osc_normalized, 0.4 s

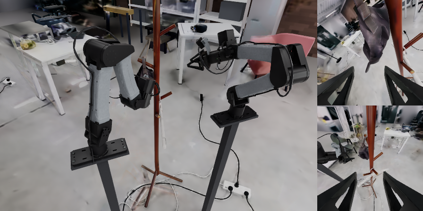R 246 -194 1198, 60 71 -38, 76 -65 -1, 60. L 288 73 1060, 93 -12 -34, -29 -82 -50, 67. Camera -548 276 1620, 75 -28 -60, -35 -94 0

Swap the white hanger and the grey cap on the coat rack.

[0.000, 0.000, 0.000, 0.000, 0.000, 0.000, -0.23, -0.002, -0.002, -0.002, 0.003, 0.003, 0.002, -0.38]
